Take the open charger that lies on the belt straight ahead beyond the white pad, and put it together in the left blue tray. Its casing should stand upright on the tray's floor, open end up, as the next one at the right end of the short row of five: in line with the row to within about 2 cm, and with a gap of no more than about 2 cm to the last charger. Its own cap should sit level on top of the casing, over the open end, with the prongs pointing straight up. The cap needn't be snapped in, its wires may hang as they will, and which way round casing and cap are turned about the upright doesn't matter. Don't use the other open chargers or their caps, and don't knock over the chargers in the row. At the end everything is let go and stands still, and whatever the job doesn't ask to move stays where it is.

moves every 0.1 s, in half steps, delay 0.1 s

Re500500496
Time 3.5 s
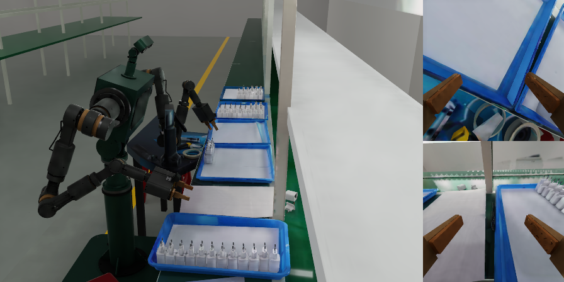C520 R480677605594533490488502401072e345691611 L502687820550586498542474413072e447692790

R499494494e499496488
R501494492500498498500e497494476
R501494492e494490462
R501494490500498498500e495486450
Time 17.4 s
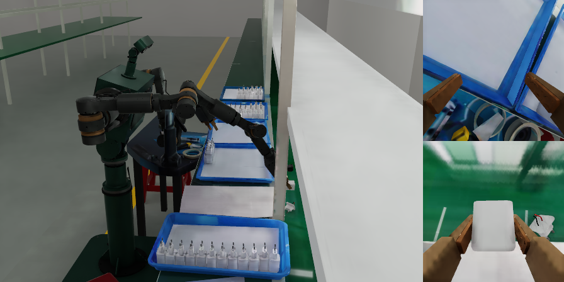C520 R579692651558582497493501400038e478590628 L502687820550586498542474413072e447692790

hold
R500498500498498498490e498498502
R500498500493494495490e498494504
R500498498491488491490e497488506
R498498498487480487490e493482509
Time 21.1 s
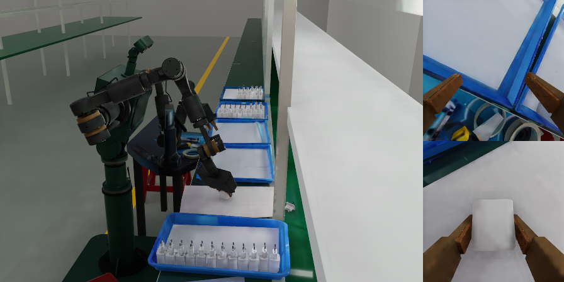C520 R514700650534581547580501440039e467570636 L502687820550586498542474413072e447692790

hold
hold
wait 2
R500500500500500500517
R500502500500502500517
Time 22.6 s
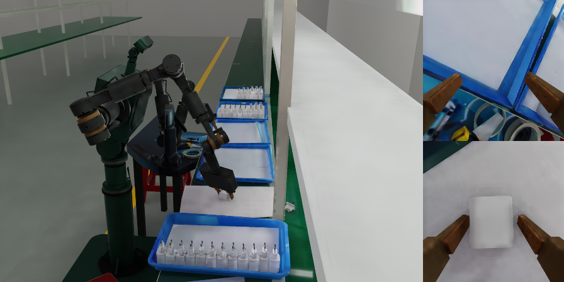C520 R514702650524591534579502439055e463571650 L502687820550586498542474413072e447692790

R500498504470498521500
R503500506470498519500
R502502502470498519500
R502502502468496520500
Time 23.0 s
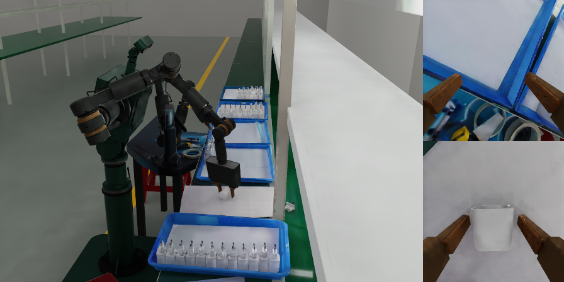C520 R514701651508599512579501439055e458578668 L502687820550586498542474413072e447692790

R504500504470496519500
R505500506470498519500
R502504504470498521500
R504504504470496521500
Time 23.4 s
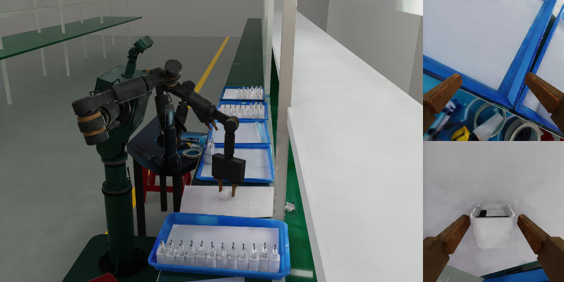C520 R514701651492599489580500440055e458590676 L502687820550586498542474413072e447692790

R502504504470498521500
R500502502470498519500
R500504504472498519500
R502504504480500516500
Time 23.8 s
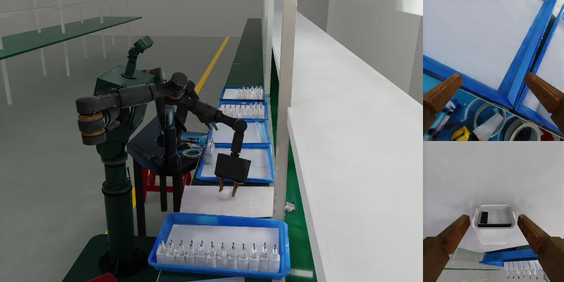C520 R514701652476591466580499441055e461603676 L502687820550586498542474413072e447692790

R504504504485498512500
R504504502492498505500
hold
hold
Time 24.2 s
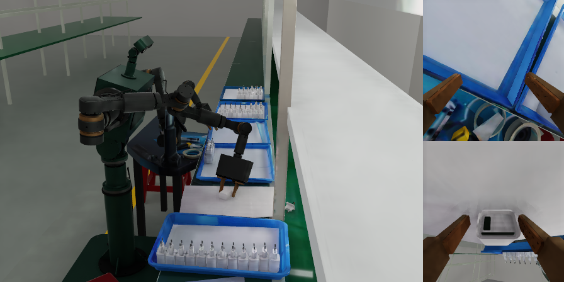C520 R514702652472587460581500441055e464611673 L502687820550586498542474413072e447692790

hold
hold
R500498500500500500475
R500500500500500500475
R500500500500500500484
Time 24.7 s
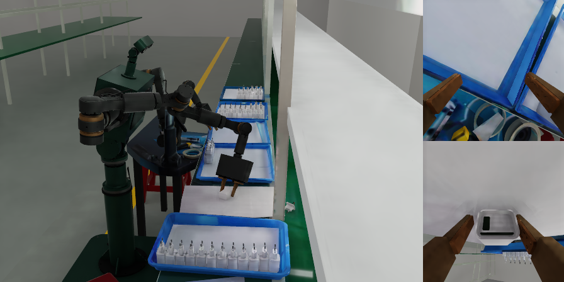C520 R514702652472587460581500441039e464611673 L502687820550586498542474413072e447692790

R500500500500500500492
R500500500500500500492
R500500500500500500492
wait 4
R500492500
R500484500502500500490
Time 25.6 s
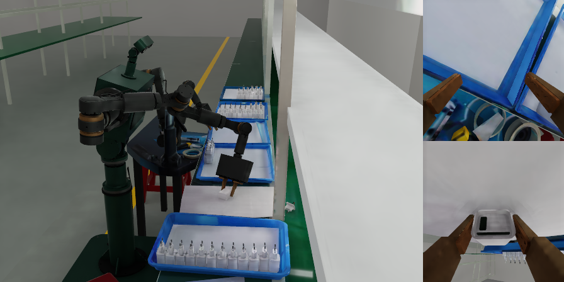C520 R514701652472587460581499441039e464609673 L502687820550586498542474413072e447692790

R501478506515496494490
R501474510527492489490
R500480504515496492490e478462521
R498480504517496494490e481466514
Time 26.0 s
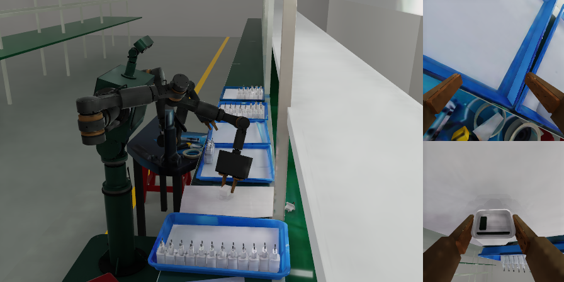C520 R515697653477593471582502443039e461599676 L502687820550586498542474413072e447692790

R499478508529490489490
R498484504517496492490
R498480502517496492490
R499476510529492489490
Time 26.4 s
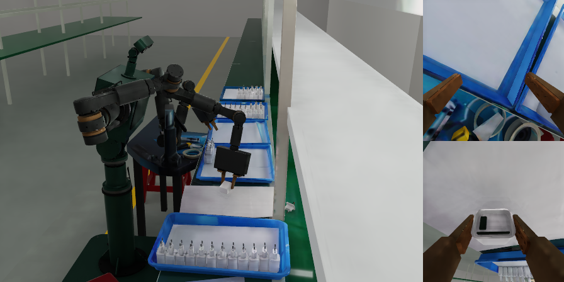C520 R514694655484598487586507450039e457591677 L502687820550586498542474413072e447692790

R496484504517498494490
R500482502517496494490
R499476508529492491490
R500484504517496494490
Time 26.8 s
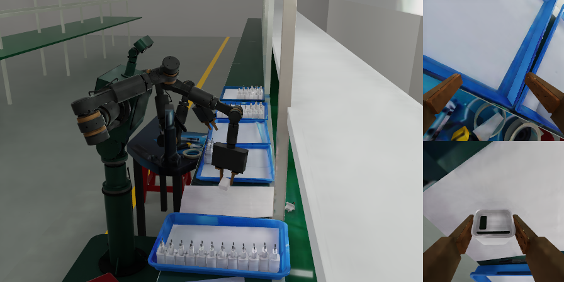C520 R514689656491600504589510456039e456582675 L502687820550586498542474413072e447692790

R502482502517496492490
R499476510531492489490
R500482504519496494490
R500484500517496494490
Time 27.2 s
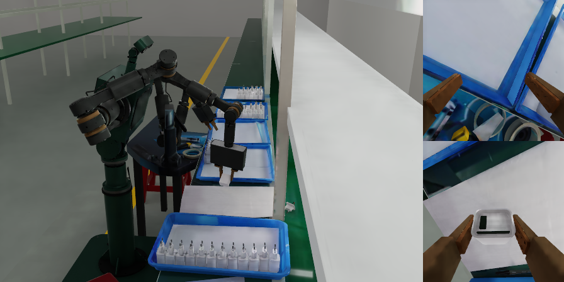C520 R514685657497598519591511460039e456575669 L502687820550586498542474413072e447692790

R499478510529492489490
R500484504517496492490
R500486500513498494490
R499484506519496494490
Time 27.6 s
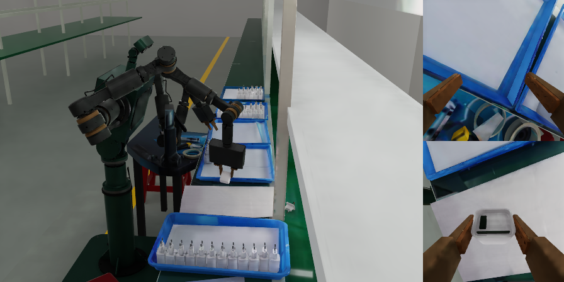C520 R514682660501594534594511467039e457570663 L502687820550586498542474413072e447692790

R500490502512498497490
hold
hold
hold
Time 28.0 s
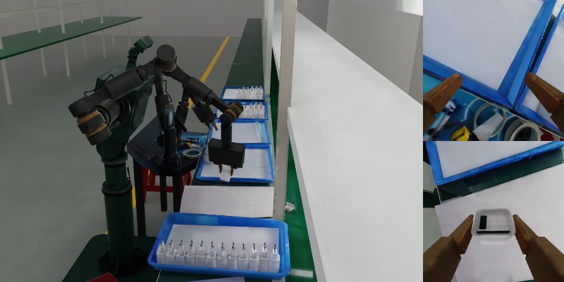C520 R514681659502592539594511468039e458568660 L502687820550586498542474413072e447692790

hold
R498504514504498500490e500502502
R492514551512492497490e501510510
R482526595522488496490e502518518
R470532630532484495490e505526524
R462532653539482490490e503532530
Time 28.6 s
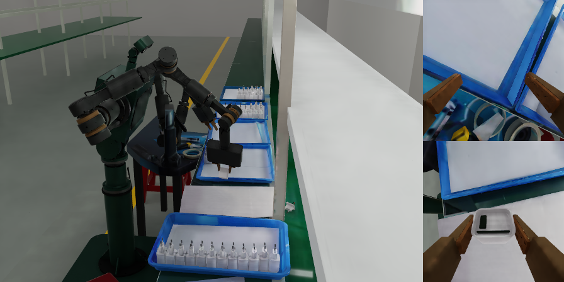C520 R511685678502585553597511479039e458572663 L502687820550586498542474413072e447692790

R458528664541484489490e502536534
R453520660541488489490e500536534
R454512650539494486490e498534532
R458508629535498486490e497530528
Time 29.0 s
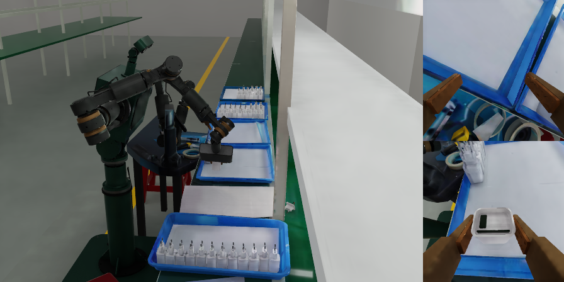C520 R502689713504563577599505491039e458579670 L502687820550586498542474413072e447692790

R463502605529500491490e497528525
R472500577519500494490e496520519
R486500542510500495490e497510510
R494500515e498504504
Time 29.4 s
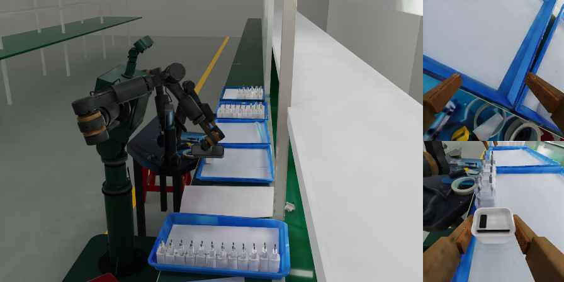C520 R497689730507550586600500491039e458583674 L502687820550586498542474413072e447692790

hold
hold
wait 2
R498504504
R497508506
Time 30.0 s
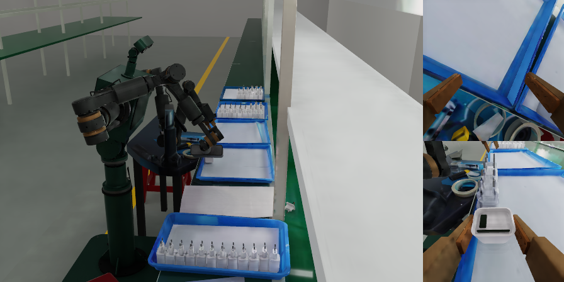C520 R496689731508549587600500491039e458584674 L502687820550586498542474413072e447692790

R495508507
R498504504
R498504504
R498506504
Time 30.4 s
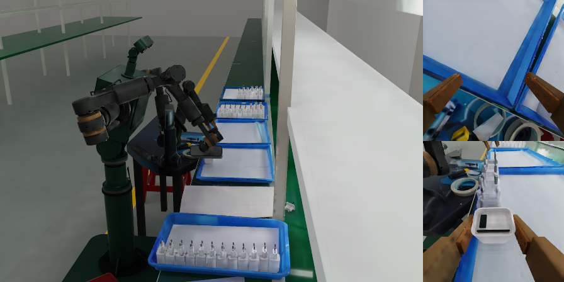C520 R496691732508550586600500491039e458585675 L502687820550586498542474413072e447692790

R498506504
R498506504
R498506502
R498506502
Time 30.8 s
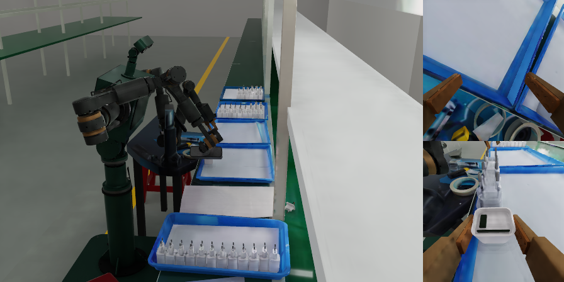C520 R495692733508550587600500491039e458586675 L502687820550586498542474413072e447692790

R498506502
R498506502
R498504504
R498504502
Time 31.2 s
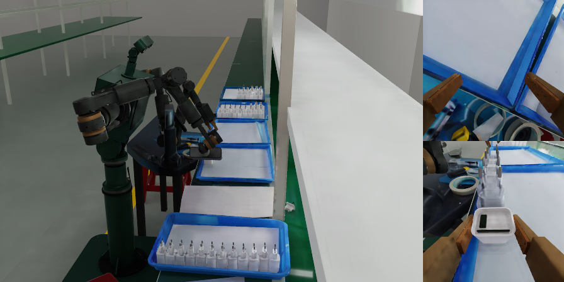C520 R495693733508549587600500491039e458586675 L502687820550586498542474413072e447692790

R500504500
R500506500
R500506502
R500506500
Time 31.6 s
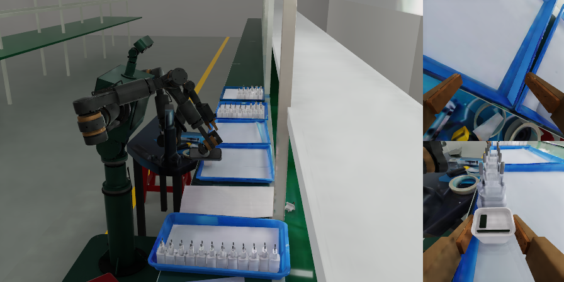C520 R495694734508549587600500491039e459587675 L502687820550586498542474413072e447692790

R500506500
hold
hold
hold
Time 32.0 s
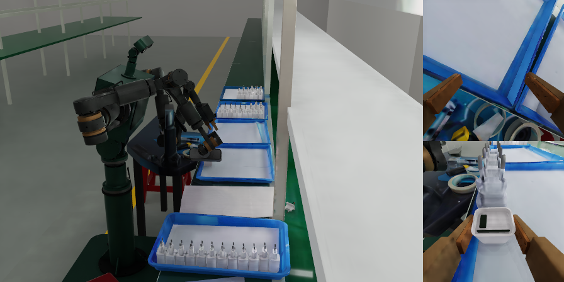C520 R495695734507549587600500491039e459588675 L502687820550586498542474413072e447692790

hold
R500500500500500500514
R500500500500500500510
hold
hold
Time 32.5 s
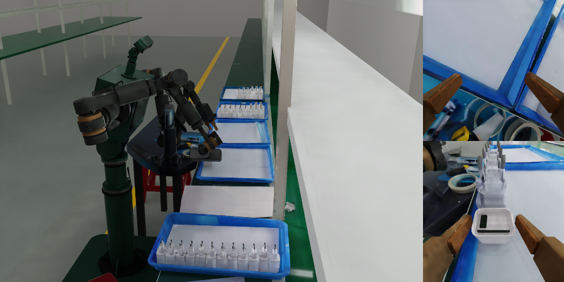C520 R495695734508549587600500491048e459588675 L502687820550586498542474413072e447692790

hold
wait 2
R500494496
R499488490
R500484486
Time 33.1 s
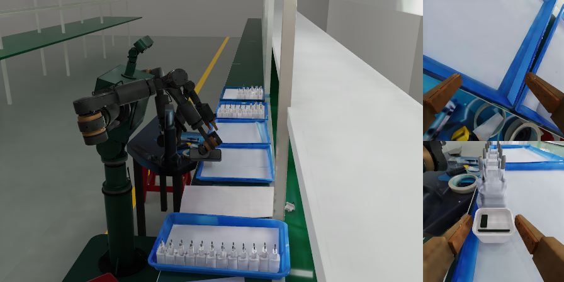C520 R495694733508549587600500491048e459587675 L502687820550586498542474413072e447692790

R498480484
R500478484
R500478484498502500500
R503480488488512503500
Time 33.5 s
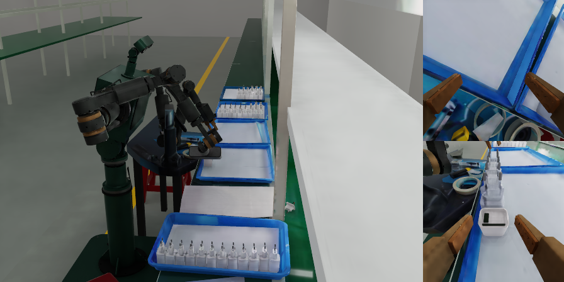C520 R494690730508550586600500491048e457583675 L502687820550586498542474413072e447692790

R505478491480520504500
R506478495482516502500
R504484498486512502500
R502490500492506501500
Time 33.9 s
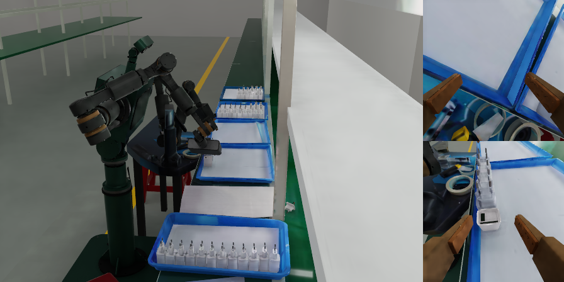C520 R496686728517560578598501478048e449575679 L502687820550586498542474413072e447692790

hold
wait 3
R502500498e502500498
R511500495500500504500e509502491
R527500489499500506500e520504484
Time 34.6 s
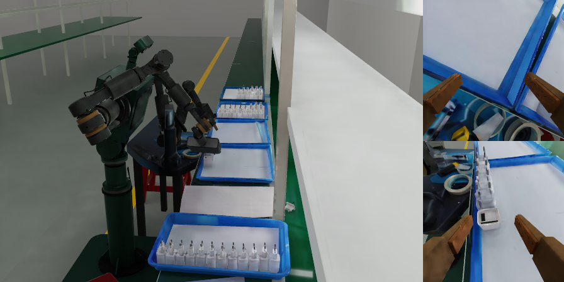C520 R496685728516562577597502478048e447574680 L502687820550586498542474413072e447692790

R540502482497500508500e527506475
R553504472495500511500e537510468
R566506459491502511500e542514461
R580510443487504511500e545518455
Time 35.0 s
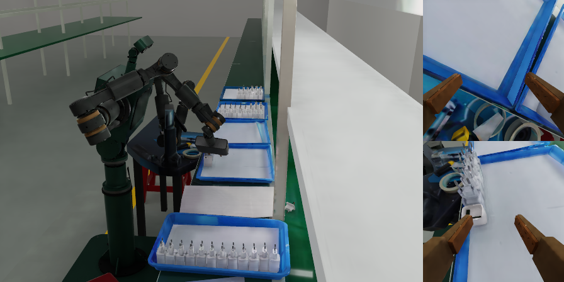C520 R507686722511567574597509477048e454576674 L502687820550586498542474413072e447692790

R592514425485508512500e549524448
R601518408481510508500e550528444
R607524390475514507500e548532442
R613524375473518507500e546538439
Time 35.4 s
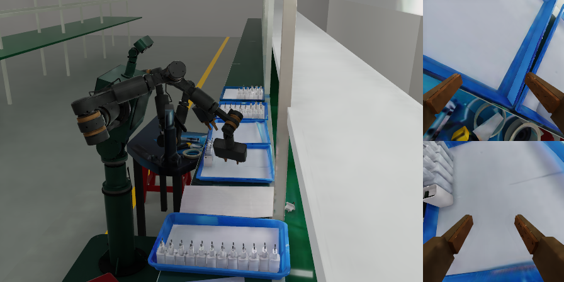C520 R528690702511578561594512467048e464582662 L502687820550586498542474413072e447692790

R616520363472522503500e543542437
R614518349470524499500e539542437
R607514341470526497500e534544440
R600508344471528495500e528542443
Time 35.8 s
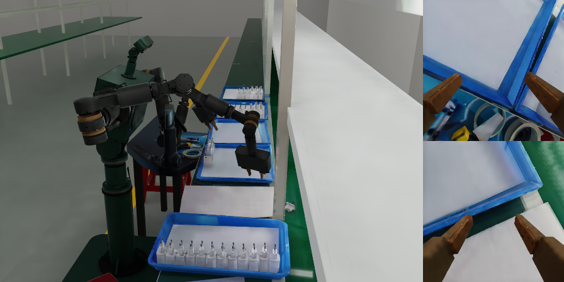C520 R550694674518589542587505451048e472589651 L502687820550586498542474413072e447692790

R588504349471528493500e524540445
R575498359473526493500e519538452
R561494379477522492500e514534458
R547494398481518492500e510526467
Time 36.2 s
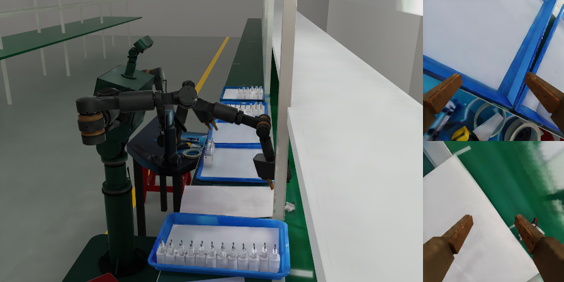C520 R568694642529594517575489435048e477598640 L502687820550586498542474413072e447692790

R532494426487514493500e507520475
R516496460494508497500e502512486
R504498485e501506494
R502500496
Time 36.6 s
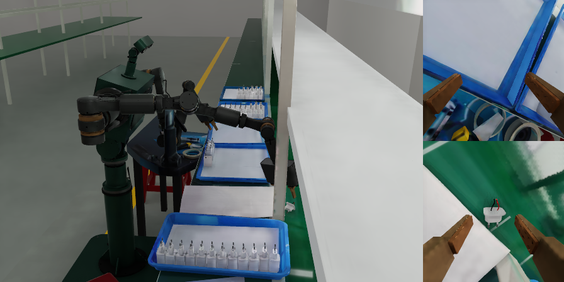C520 R574692629534594507568481430048e478601636 L502687820550586498542474413072e447692790

hold
hold
hold
R502506498
R504510500
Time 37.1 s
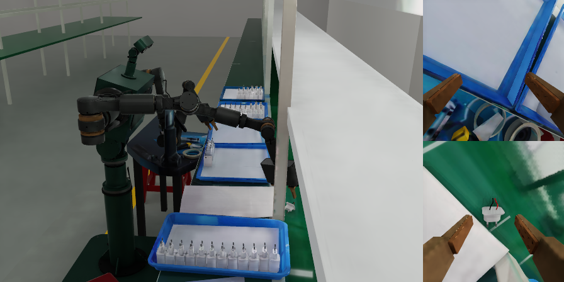C520 R574693629534594507568481430048e478602635 L502687820550586498542474413072e447692790

R504512500
R502508500
R500508500
R502508500
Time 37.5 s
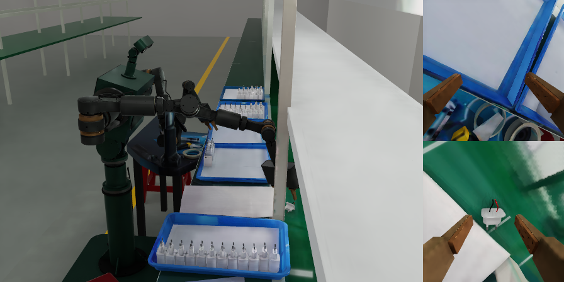C520 R575695629534594507568481429048e478604635 L502687820550586498542474413072e447692790

R502508500
R502508500
R502508500
R502506500
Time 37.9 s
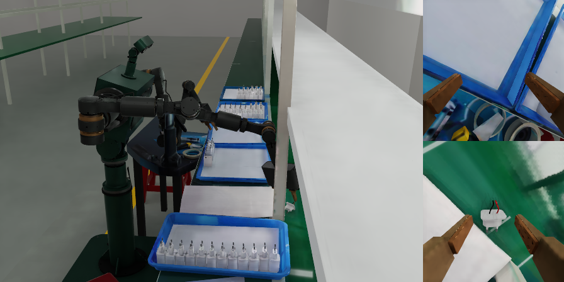C520 R575696629534594507568481429048e479606634 L502687820550586498542474413072e447692790

R502506498
R502506498
R500506500
R502506500
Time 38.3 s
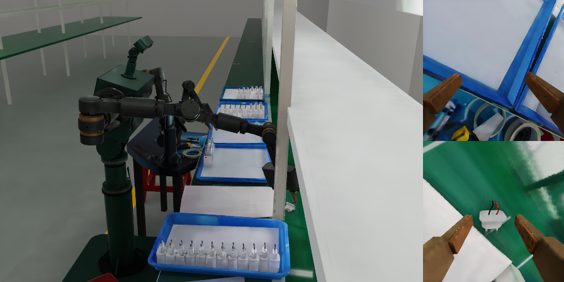C520 R576698629534594507568481429048e479608634 L502687820550586498542474413072e447692790

R502506500
R502506500
R502506500
R500506500
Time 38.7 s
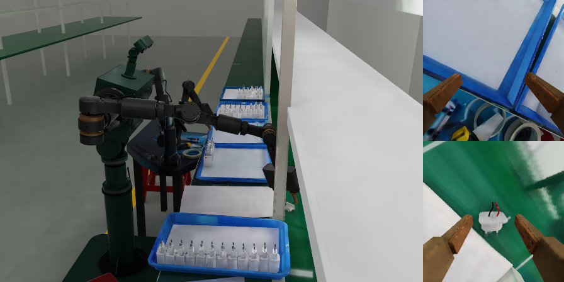C520 R576699629534594507568481429048e479610633 L502687820550586498542474413072e447692790

R500506500
hold
hold
hold
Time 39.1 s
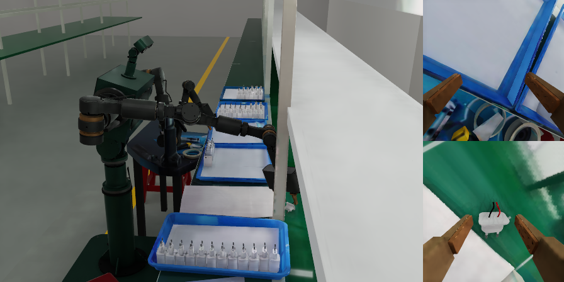C520 R576700629533594507568481429048e479611633 L502687820550586498542474413072e447692790

hold
R502502498
R504504498
R502504498
hold
R502504500
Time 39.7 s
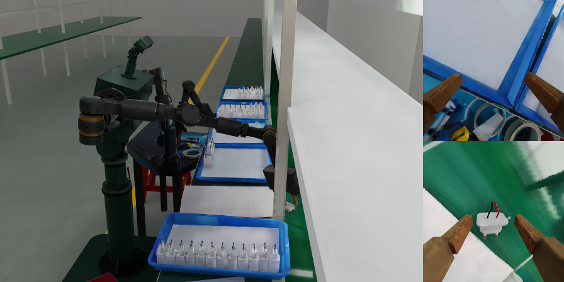C520 R577700629534594507568481429048e479612632 L502687820550586498542474413072e447692790

R502506500
R502506500
hold
hold
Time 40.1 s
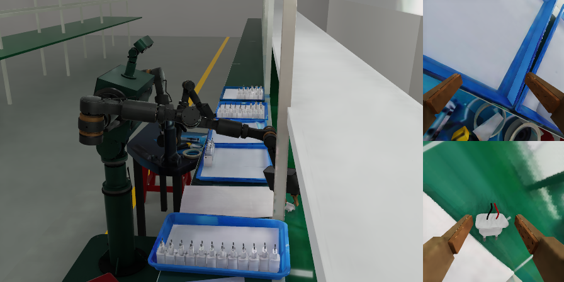C520 R577701629534594507568481429048e479614632 L502687820550586498542474413072e447692790

hold
hold
R500502500500500500483
R500502500500500500483
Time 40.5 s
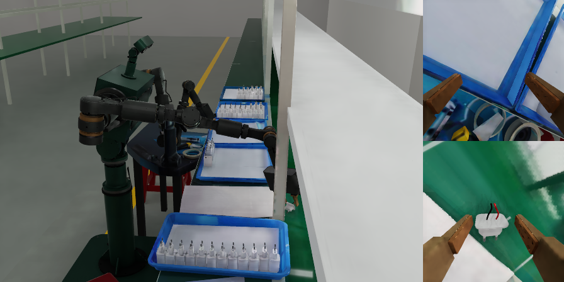C520 R577701629534594507568481429040e479614632 L502687820550586498542474413072e447692790

R500500500500500500491
R500500500500500500493
R500500500500500500493
R500500500500500500493
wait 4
R500500500500490500490
R500498500500480500490
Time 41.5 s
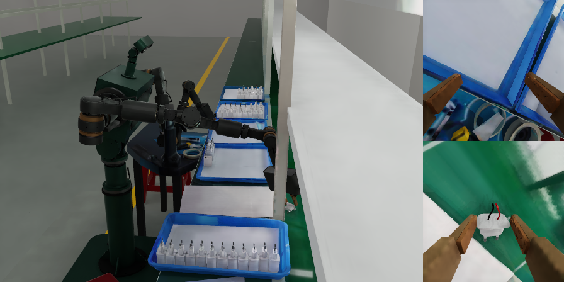C520 R577701628533594507571480432038e479615631 L502687820550586498542474413072e447692790

R500498500500474500504
R500500500500468500500
R500494498500476498490
R502486498500484496490
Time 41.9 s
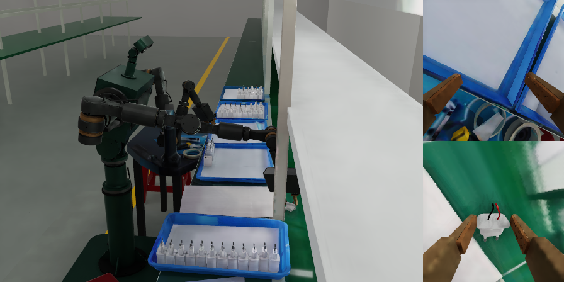C520 R577701628531594514583480448038e480616628 L502687820550586498542474413072e447692790

R496478500500500496504
R496474500500516496500
R494484501500510500490
R498482504500516502490
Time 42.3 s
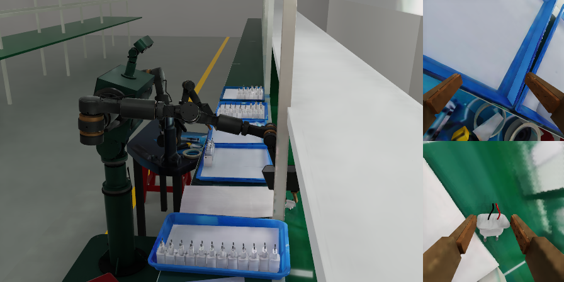C520 R577696628534593513580478445038e479607631 L502687820550586498542474413072e447692790

R496478502500532502504
R492474505500534502500
R492472505500534502490
R494476505500528502490
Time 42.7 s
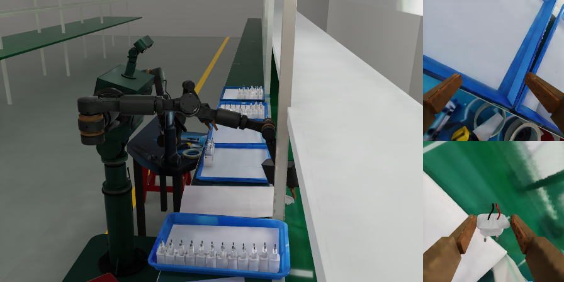C520 R575691628534594505563480425038e478602636 L502687820550586498542474413072e447692790

R496482504500522502504
R498490502500510500500
R500498500500500500490
hold
